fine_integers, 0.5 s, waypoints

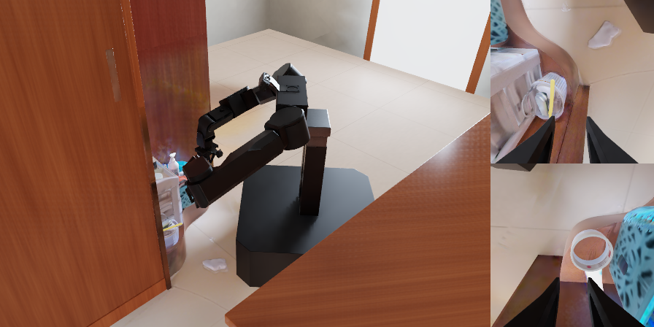R 486 -246 141, -2 0 -100, 64 77 -1, 29. L 469 175 229, 20 -6 -98, -71 68 -18, 33. Base. Camera 171 1503 1344, 6 -82 -56, -100 -7 0
48647,-24603,14087,-10633,-29401,46,2901,46919,17466,22869,-11760,27355,-1988,3266,0,0,0

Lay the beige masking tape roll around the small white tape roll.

49323,-25497,10614,-11424,-29160,-31,3040,46945,17446,22875,-11748,27339,-1989,3407,0,0,5
